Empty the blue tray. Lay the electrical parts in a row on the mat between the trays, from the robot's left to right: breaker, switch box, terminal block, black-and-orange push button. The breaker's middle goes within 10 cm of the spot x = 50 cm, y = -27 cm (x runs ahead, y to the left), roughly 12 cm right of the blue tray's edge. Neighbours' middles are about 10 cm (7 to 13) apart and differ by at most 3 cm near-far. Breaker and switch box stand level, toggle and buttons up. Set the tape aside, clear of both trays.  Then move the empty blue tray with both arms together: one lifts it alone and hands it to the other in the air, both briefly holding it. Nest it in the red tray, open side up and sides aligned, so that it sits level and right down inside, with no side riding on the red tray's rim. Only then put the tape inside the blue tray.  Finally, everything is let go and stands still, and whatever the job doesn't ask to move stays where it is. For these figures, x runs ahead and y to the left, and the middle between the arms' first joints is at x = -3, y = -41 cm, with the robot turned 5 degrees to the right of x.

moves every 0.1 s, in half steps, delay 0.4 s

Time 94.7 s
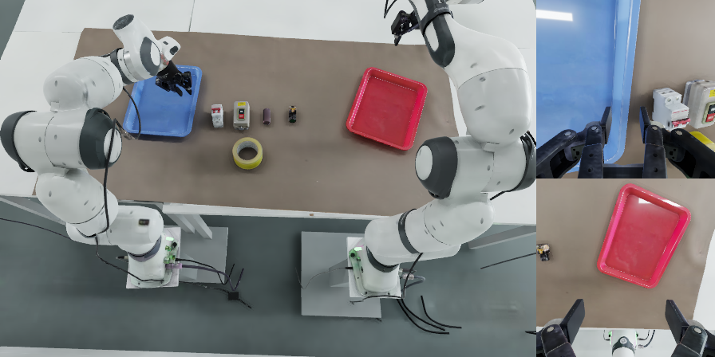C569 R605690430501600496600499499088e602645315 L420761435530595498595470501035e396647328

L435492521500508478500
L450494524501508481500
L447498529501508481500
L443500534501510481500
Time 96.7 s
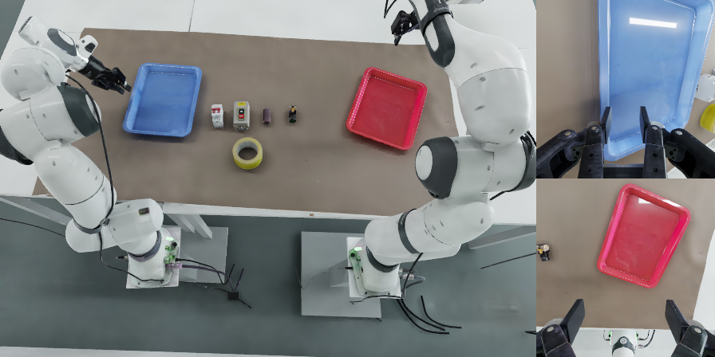C569 R605690430501600496600499499088e602645315 L366763439551586495586449498035e379656343

L504514529506506487500
L511514527508506488500
L514514526507506490500
L514516526507506490500
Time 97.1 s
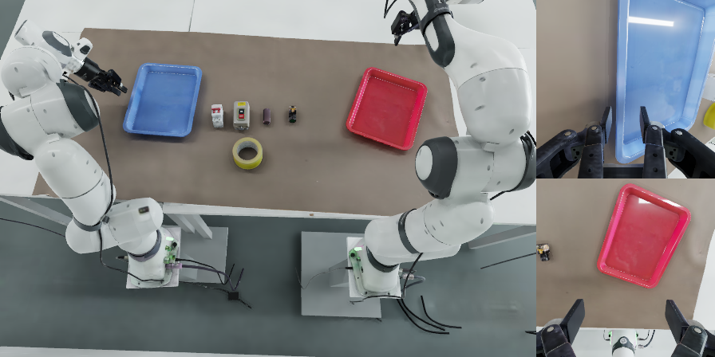C569 R605690430501600496600499499088e602645315 L361767440553585494585447497035e377659347

L514518526507506490500
L514514526508506491500
L513510528508506491500
L512506529508506491500
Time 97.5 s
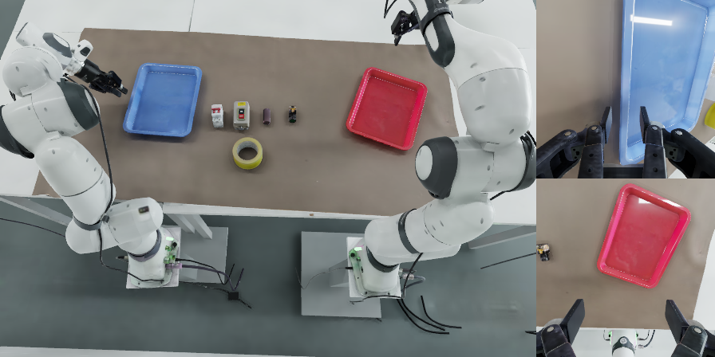C569 R605690430501600496600499499088e602645315 L362769440554584494584446497035e376660348

L512504529509504494500
L512502529509504494500
L512502529509504494500
L508504524506504494500
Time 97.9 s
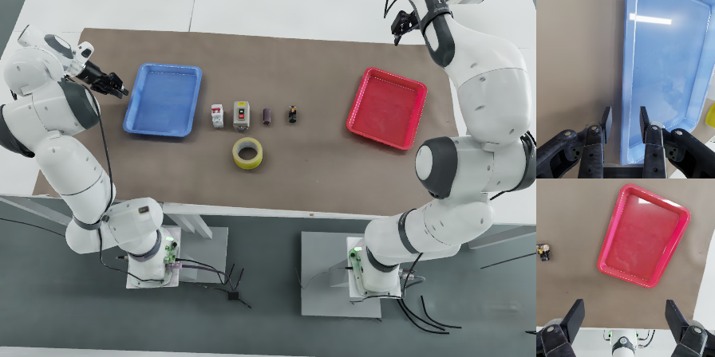C569 R605690430501600496600499499088e602645315 L362770439554584493584445497035e376661349

L504504519503504495500
L499504512
hold
L501496498
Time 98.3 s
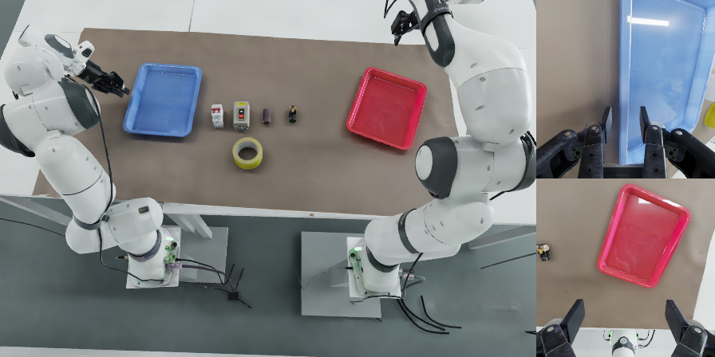C569 R605690430501600496600499499088e602645315 L363770442556583495583444495035e375661350

L502492494
L500492493
L500494493
L500496493
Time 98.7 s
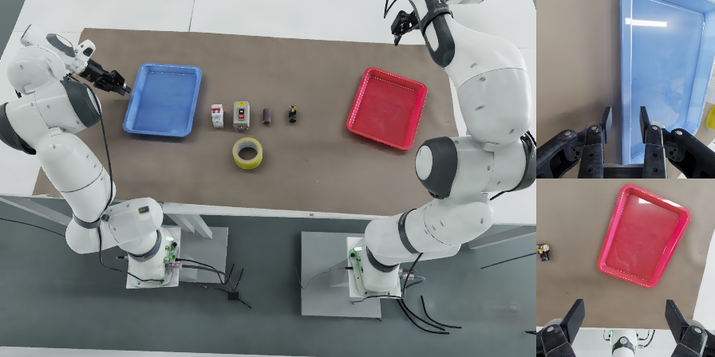C569 R605690430501600496600499499088e602645315 L363772444557582495582443493035e375663351

L501496496
L502496497
L502496497
L502496497
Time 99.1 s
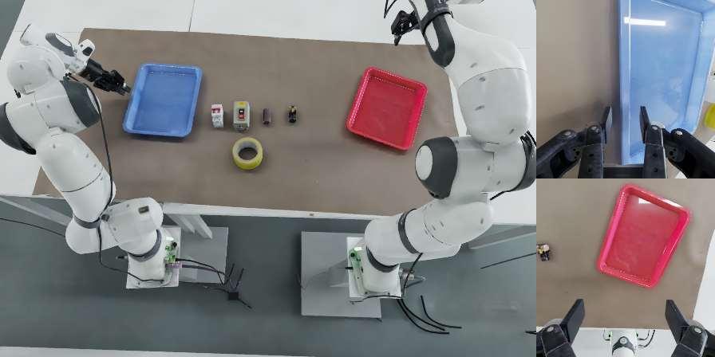C569 R605690430501600496600499499088e602645315 L363771443557582495582443493035e375663351

L502496497
L502498497
L502498497
L502498497
L501500496
L501502496
L501502496
L501502496
hold
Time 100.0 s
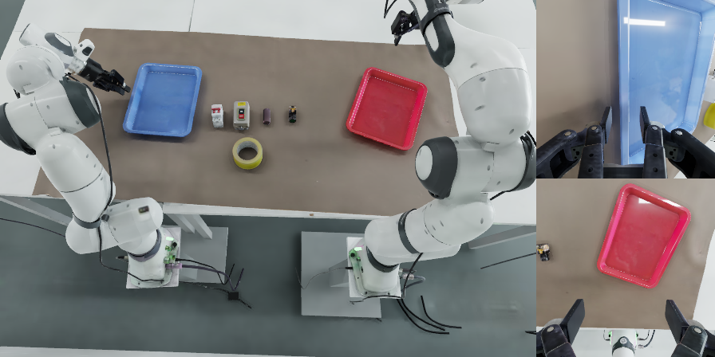C569 R605690430501600496600499499088e602645315 L363771444557582495582442493035e375663351

hold
hold
hold
hold
L510516499
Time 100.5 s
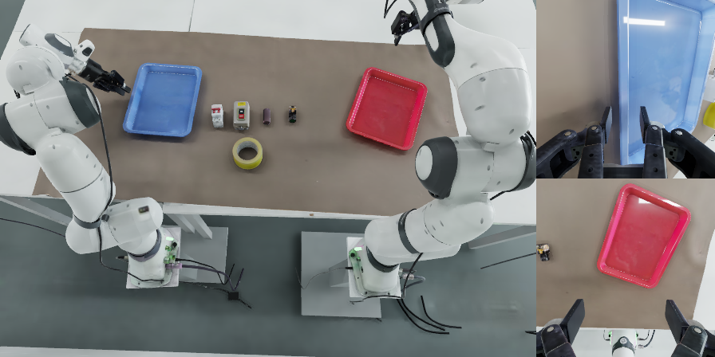C569 R605690430501600496600499499088e602645315 L363771443557582495581442493035e375663351

L522530500
L529542500
L533548501
L528542505
L521534504
L514528507
L511524509
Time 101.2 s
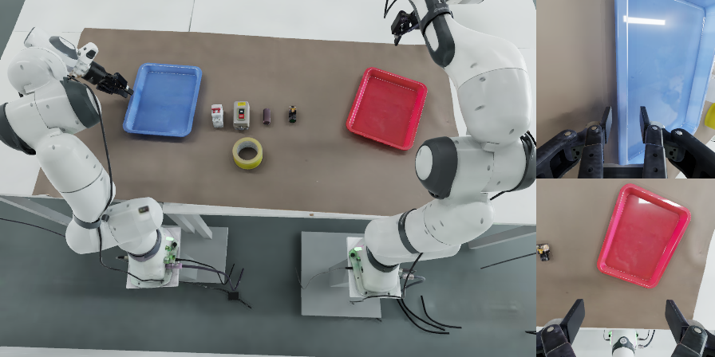C569 R605690430501600496600499499088e602645315 L367775442558582494581442494035e375663351

L509524511
L509524511
L512526511
L512528511
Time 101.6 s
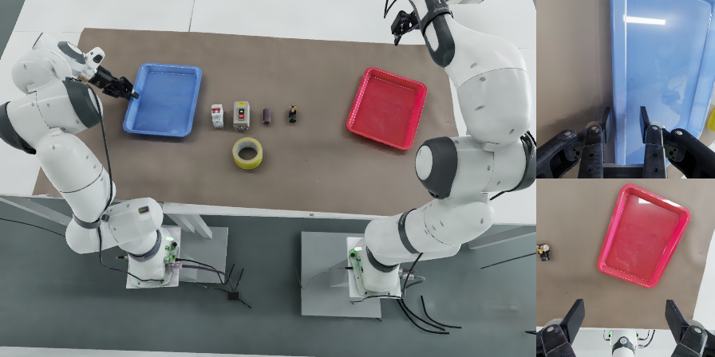C569 R605690430501600496600499499088e602645315 L370778441558582494581442494035e376663351

L509524511
L506520513
L503516514
L500516514
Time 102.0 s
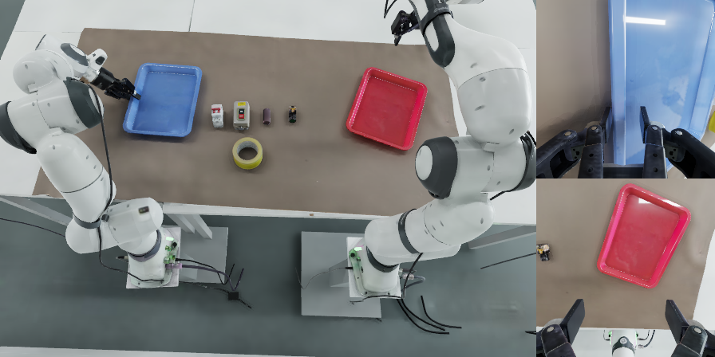C569 R605690430501600496600499499088e602645315 L371780441558582494581442494035e376663351

L500516514503500502465
L500516514503500502465
L499514512502500501466
L500512507500500500482
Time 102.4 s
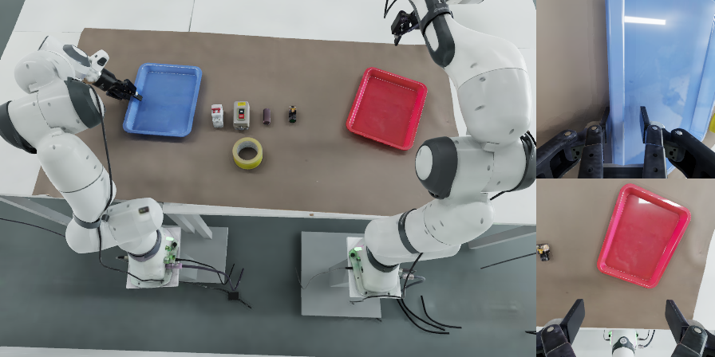C569 R605690430501600496600499499088e602645315 L372780440557582494581442494035e376663352

L498508506500500500487
L498506506500500500487
L498504506499500502487
L498504506
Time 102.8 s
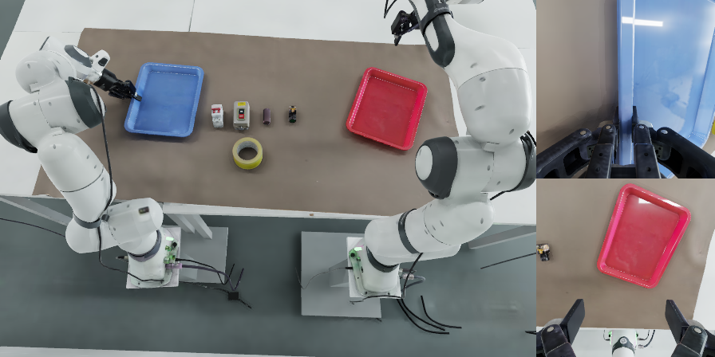C569 R605690430501600496600499499088e602645315 L372782442557582496582443493013e377663352

L498504506
L498504506
L499504504
L499490504498500492490
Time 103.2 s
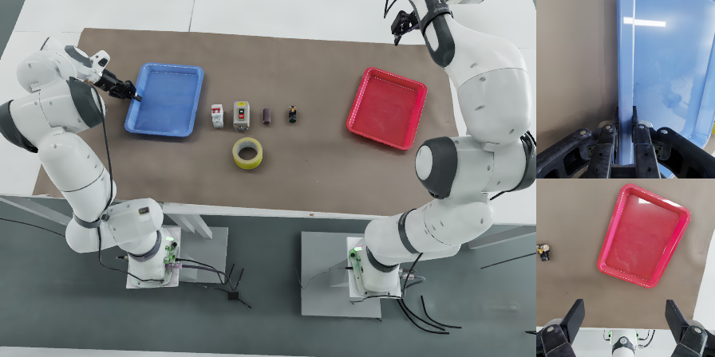C569 R605690430501600496600499499088e602645315 L372782442557582496582443493013e377663352

L499476504498500484490
L501448503498500474490
L497420501498500467490
L494384498499500473490
L489360498499500483490
L493366496501500488490
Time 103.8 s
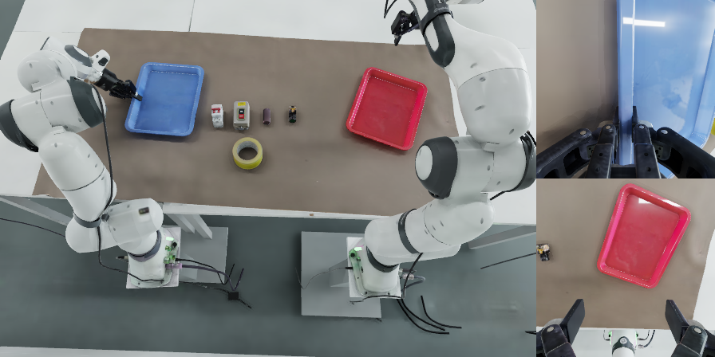C569 R605690430501600496600499499088e602645315 L373781442560580495579440494013e376664353

L501376491500498493490
L504408483
L504436479
L501454477495498497490
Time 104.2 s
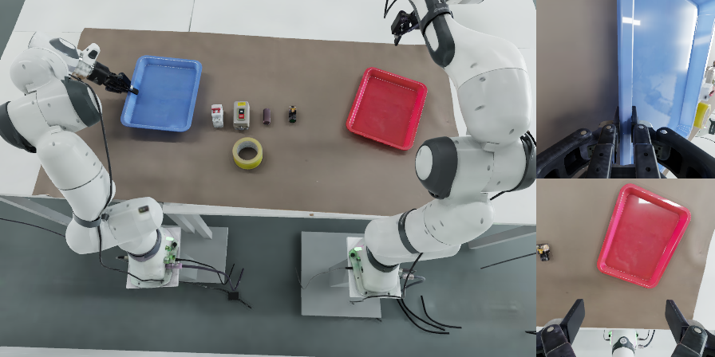C569 R605690430501600496600499499088e602645315 L371769444568574494573432493012e374664353

L502464475495498497490
L501466477495498497490
L500468478
L499474483
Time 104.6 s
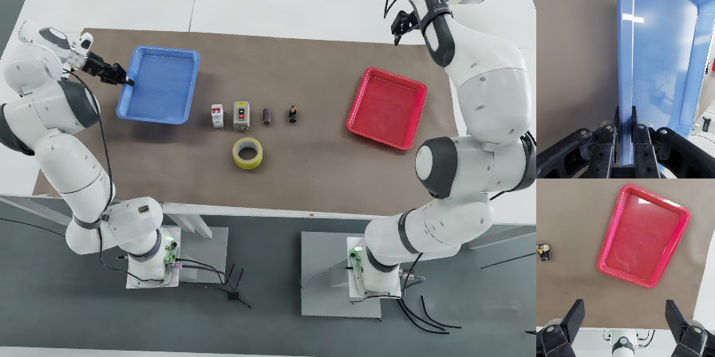C569 R605690430501600496600499499088e602645315 L372761445568573495573432492012e374662350

L502486487
L504498491
L504506493
L502510497
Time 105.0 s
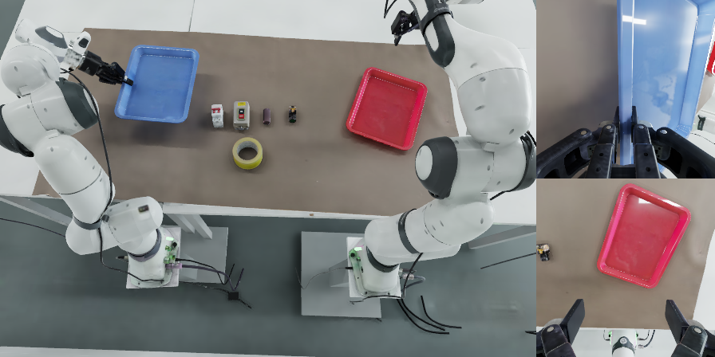C569 R605690430501600496600499499088e602645315 L372757443569572495572431494012e374661349

L499508502
L495506504
L494504506
L496502507
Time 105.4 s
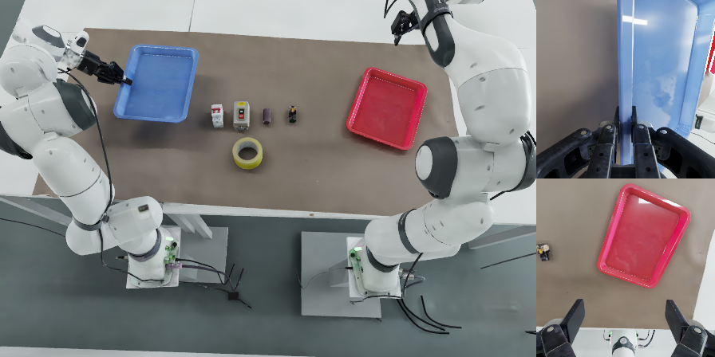C569 R605690430501600496600499499088e602645315 L373757442570572494571430494012e375660347

L497502505
L499502504
hold
hold
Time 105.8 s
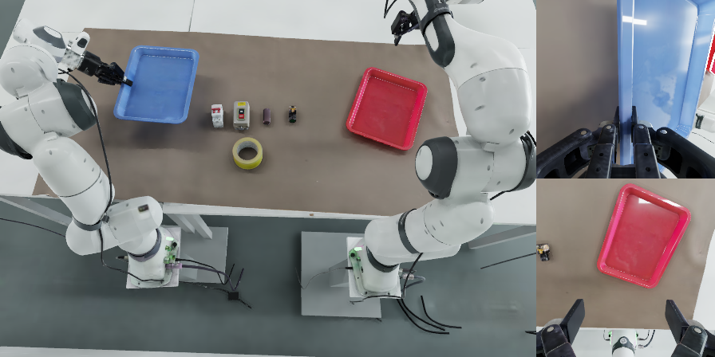C569 R605690430501600496600499499088e602645315 L372757442569572494572431494012e375660347

hold
R482512495501502506463 L521498497
R463526490501504513463 L542494495500502500490
R439542483503506521464 L570490489
R423554475505508525480 L589486482500504500490
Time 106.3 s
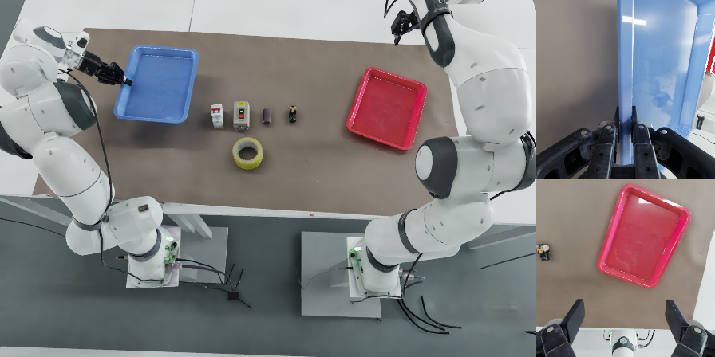C569 R605690430501600496600499499088e602645315 L372757442569572495572431494012e375660347

R419556467505510528495 L597480478
R415554458505510528500 L599478475
R413554454505512528500 L599478475500500500490
R413554454507512529500 L599480475
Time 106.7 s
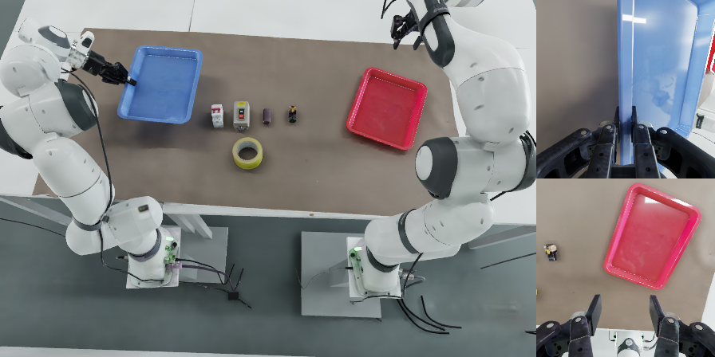C569 R599694431494600497600506498051e602645314 L379757442569572493572431493012e377659347

R433542460504510522500 L577482479
R436542459504510522500 L578484480502498497490
R429544462505510525500 L583486481
R419548463505512528500 L594486481501498496490
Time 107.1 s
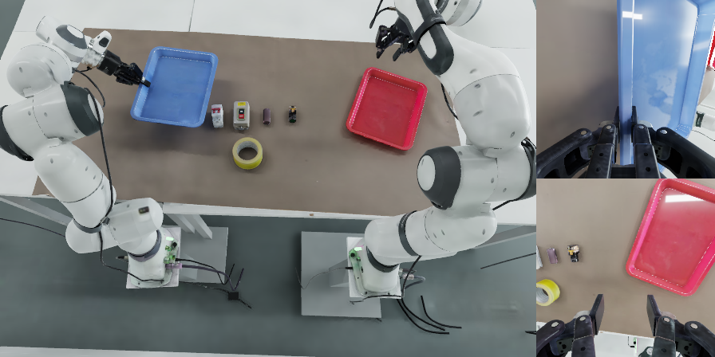C569 R587703428480598499598520495051e601643308 L393755439567573490573432491012e381655343

R436540467504510522500 L578486485
R435542464504510522500 L580486484501498496490
R431542463506512523500 L582486485
R422546462507512529500 L592486482502498497490
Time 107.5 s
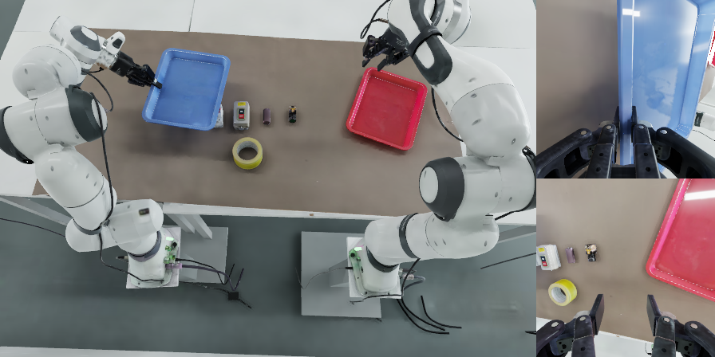C569 R578709425469595501595531493051e601643303 L404755437567573489572432489012e385653340

R438536463507508522500 L575488485
R439538462507508522500 L579486483
R435538464508508524500 L583486484502498497490
R426544463508508527500 L592488482
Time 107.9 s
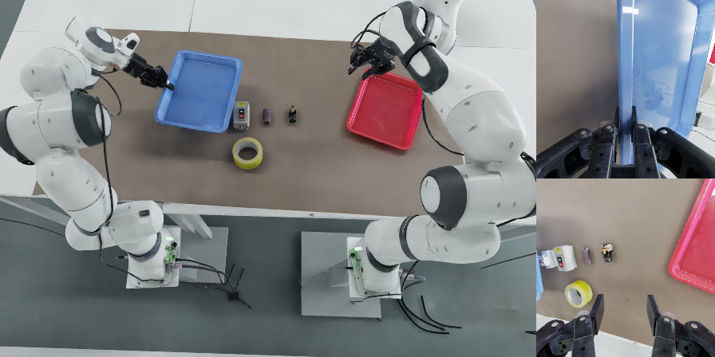C569 R567716422459591504590542489051e600642299 L416754435567573487572432488012e388651337

R443536467507506522500 L575488485
R443538467507506522500 L578490485501498496490
R437538468508506524500 L580488484
R429542467508508527500 L590488484501498496490
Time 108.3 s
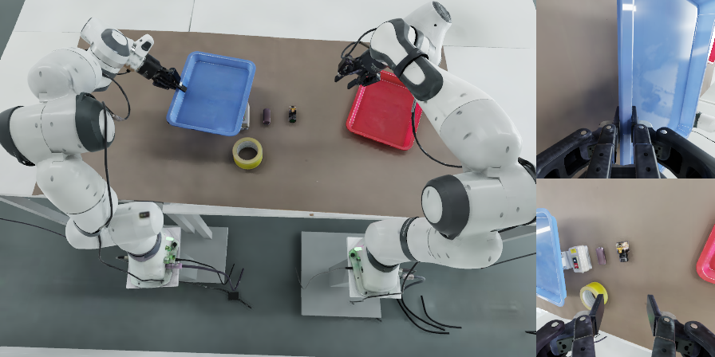C569 R557723419449586507584552486051e600642296 L428754433566574486572432486012e391650335

R445536470505506521500 L575488485
R450538474506504516500 L578488485
R449536483506504513500 L580488484501498496490
R443542488506504513500 L589488482
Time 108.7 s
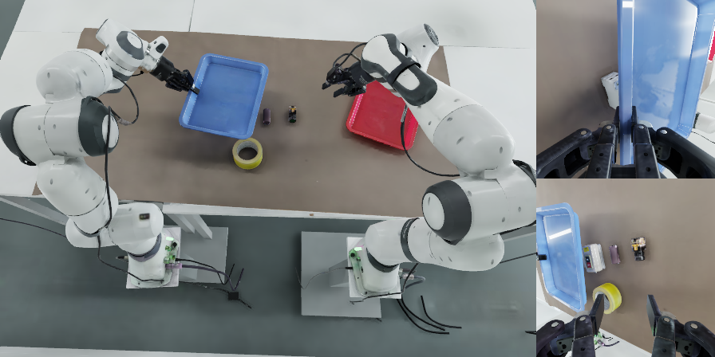C569 R546730415438578511576563484051e600642294 L441754431566573485572432485012e394649334

R455536492506504509500 L572488486
R463536497504502505500 L569490486501498496490
R473530504 L561488488
R477526506 L558488489
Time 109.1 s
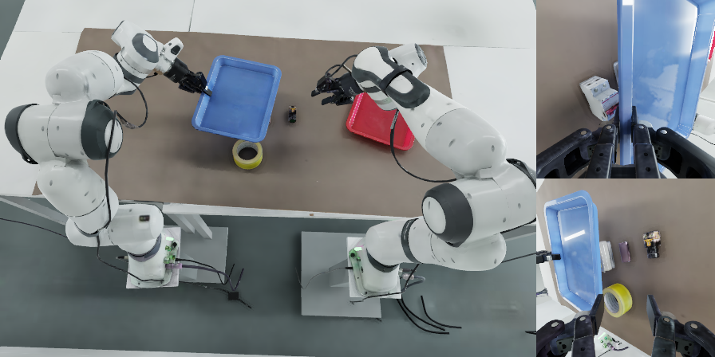C569 R539735413434574513572568484051e600642294 L451754429566573484572432484012e397649333

R480522508 L554488491
R481520507 L546490492
R486514507 L532490495
R488508507 L527490496499496497490
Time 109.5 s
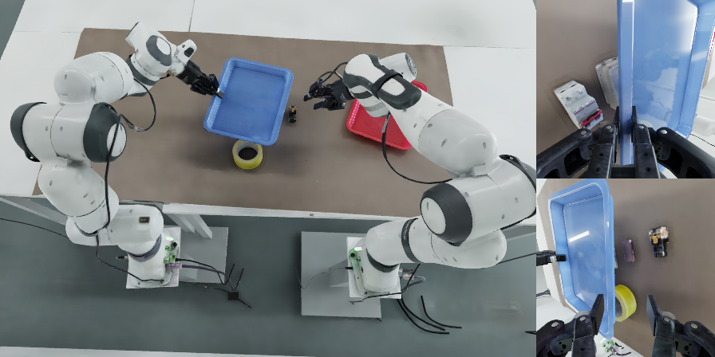C569 R535739412433573514571568484051e599642296 L460754427566573483571432483012e399649333

R491506506 L524490497
R493504507 L526490498
R493504507 L528490497
R493504507 L528490497
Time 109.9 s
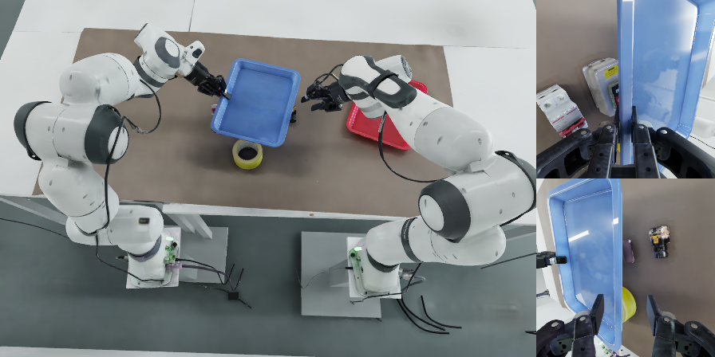C569 R534741412433573513571568484051e598642297 L466754426566573483571432482012e400649333

R494504506 L528490497
R495504504 L522490500501496496490
L516490501499496494490
L512490503499496494490
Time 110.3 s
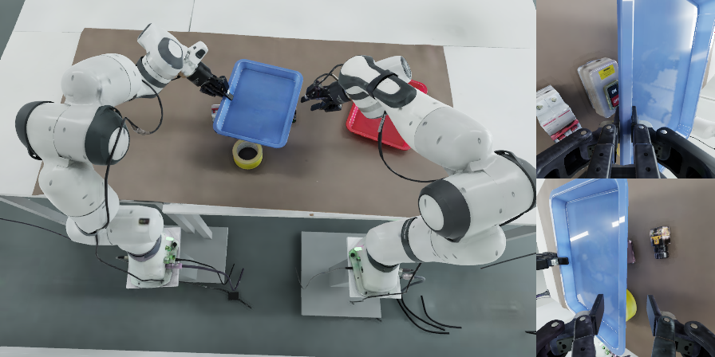C569 R533741413433572514571569484051e598642298 L468754425565574483572432482012e400649333

L511490502499496494490
L511490502499496494490
L511490502499496494490
L509492501
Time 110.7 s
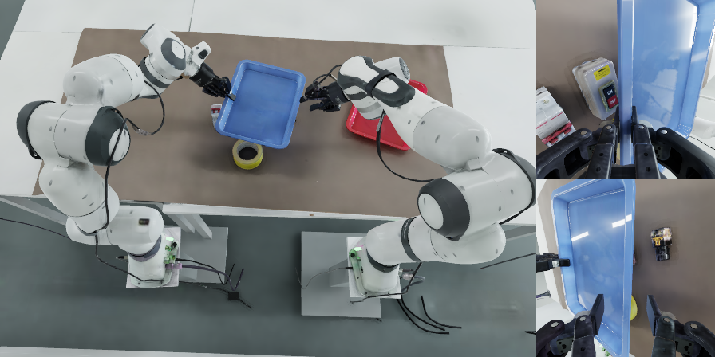C569 R533742413432572514570569484051e598642298 L470754425565574483572433482012e401649333

L504494501
L502496501
hold
hold
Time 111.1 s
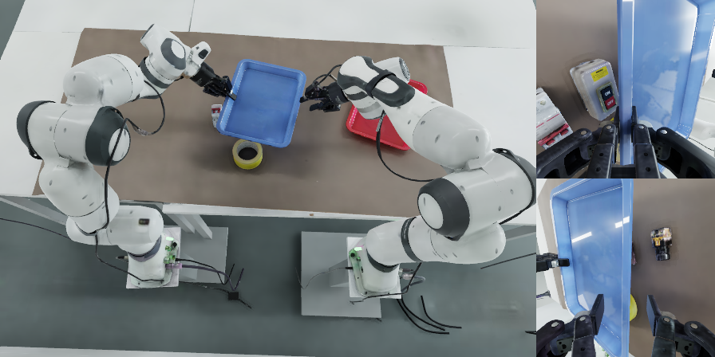C569 R533742413432572514570569484051e598642298 L471753425567573483571431483012e401649333

hold
hold
hold
hold
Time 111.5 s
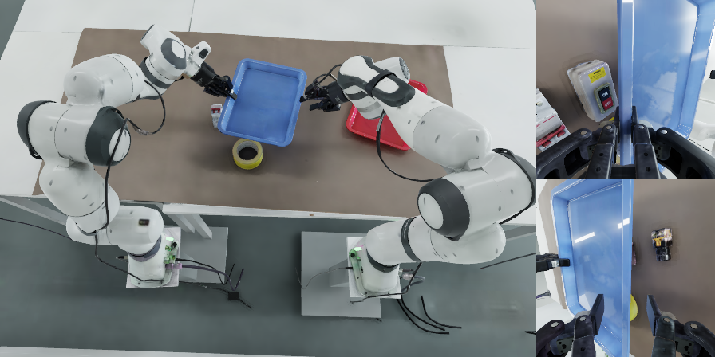C569 R533742413432572515570569484051e598642298 L471753425567572484570431484012e401649333

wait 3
R486516500
R472530498500502500500
R471532500
R470540502
R472540503
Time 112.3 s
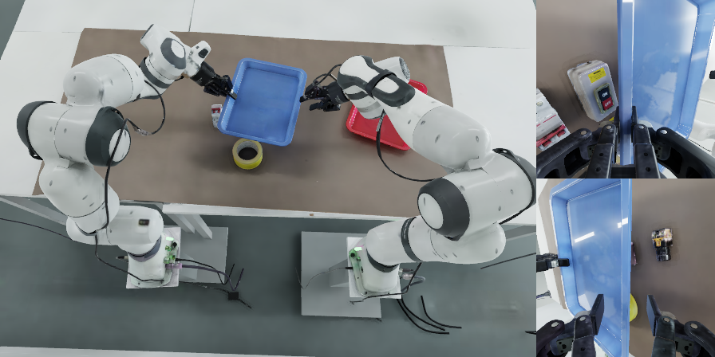C569 R532742413432572515570570484051e598642299 L471752425567572484570431483012e401649333

R472536505
R476530508
R477524509
R480518508
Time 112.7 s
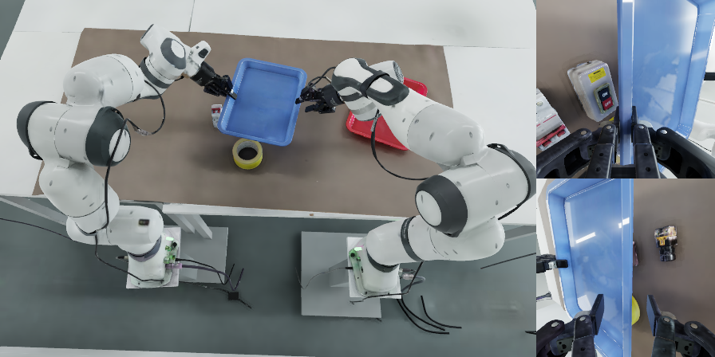C569 R528747413432572515570570483051e597643302 L471752425567572484570431483012e401649333

R482516509
R483516508
R483518508
R484516506
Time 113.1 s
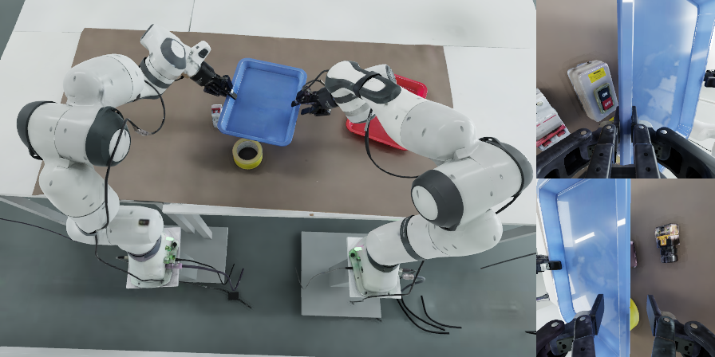C569 R525750413432572515570570483051e595643305 L471752425567572484570431483012e401649333

R487512506
R489508505
R492504504
R494504506
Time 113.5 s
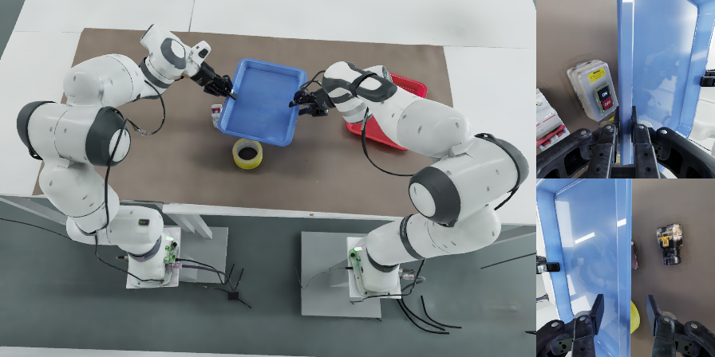C569 R524752414432572515570570483051e595643307 L471752425567572484570431484012e401649333

R495504504502500501460
R498504503502500501460
R501502503500500500460
R502502501500500500465
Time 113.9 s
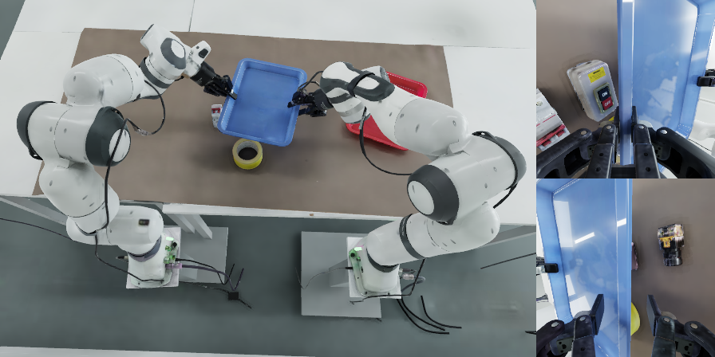C569 R523752414432572515570569484051e594644308 L471752425567572484570431483012e401649333

R502498501500500500480
R503498499500500500485
R503498499500500500485
R503498499500500500485
